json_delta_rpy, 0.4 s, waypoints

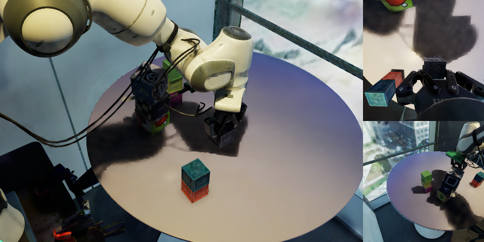R 648 -103 68, -1 3 -100, 100 -2 -1, 55. Camera 128 -609 807, 42 59 -69, 81 -59 0

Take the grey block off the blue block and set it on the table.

{"arm": {"position": {"x": 11.4, "y": -10.1, "z": -19.5}, "rotation": {"roll": -1.4, "pitch": 0.0, "yaw": 0.5}, "grip": 0.17}}
